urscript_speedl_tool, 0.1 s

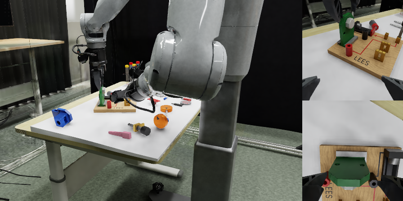R -211 286 1045, 3 100 0, -3 0 100, 69. L -98 300 895, -51 49 71, 82 1 58, 79. Camera 389, 0 32 95, 100 0 0

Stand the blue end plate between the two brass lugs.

speedl(in_tool([0.000, -0.004, -0.002, 0.00, 0.00, 0.00]), a=5) # right
rq_move(30) # right
speedl(in_tool([0.000, 0.000, 0.000, 0.00, 0.00, 0.00]), a=5) # left
rq_move(0) # left
